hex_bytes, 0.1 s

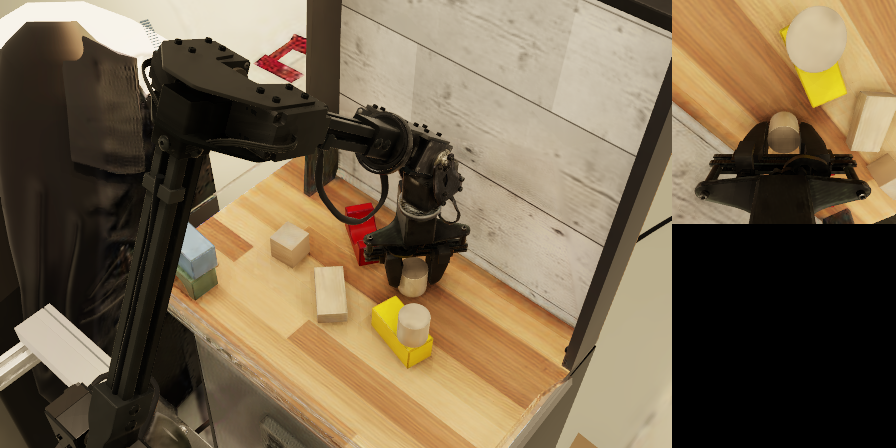R 77 652 531, 1 100 1, -99 1 -12, 28. Camera 677, 0 74 67, 100 0 0

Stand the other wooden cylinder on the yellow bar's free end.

8078037807F67F67FAFFF
